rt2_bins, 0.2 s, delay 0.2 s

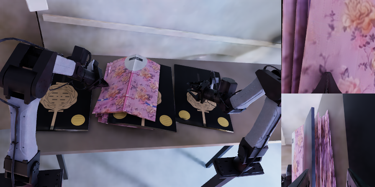R 395 -286 71, 72 62 -31, -13 -32 -94, 43. L 404 140 71, 21 -76 -61, 0 -63 78, 0. Camera -256 190 755, 65 -22 -73, -14 -97 17

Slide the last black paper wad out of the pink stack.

0 128 139 127 128 129 129 140 128 127 129 127 128 128 255
